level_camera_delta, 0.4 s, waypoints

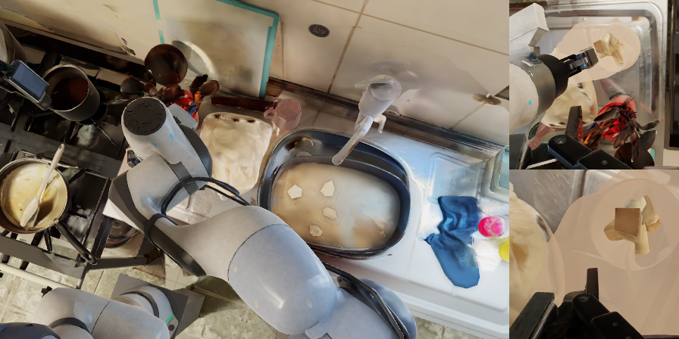R -211 1009 243, -10 99 -1, -99 -10 -6, 62. L -370 674 272, 19 97 -16, -93 24 30, 88. Camera 1368, 0 97 23, 100 0 0

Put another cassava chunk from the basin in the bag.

R617484460499503500501 L500500500
